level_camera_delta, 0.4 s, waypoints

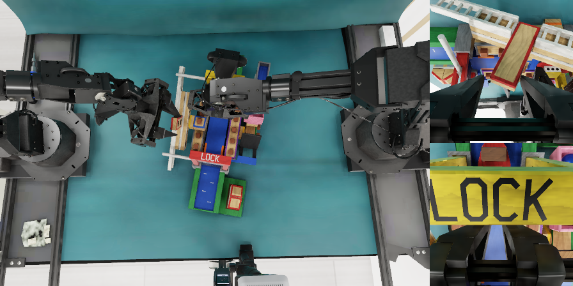R 15 711 241, 4 99 16, 98 -1 -18, 11. L -105 646 184, 51 86 -9, 17 0 99, 43. Camera 800, 0 98 21, 100 0 0

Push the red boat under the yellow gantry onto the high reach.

R505496529533500495499 L500500500500500500502
